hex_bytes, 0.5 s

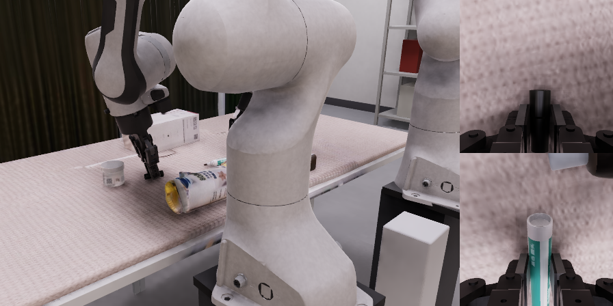R 15 349 1024, -35 92 -20, 50 0 -86, 15. L -181 351 909, 23 96 13, 50 0 -87, 14. Camera 376, 0 32 95, 100 0 0

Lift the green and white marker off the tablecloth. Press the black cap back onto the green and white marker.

6B180973480A7FE802FFF92C7F2704800800800FFF
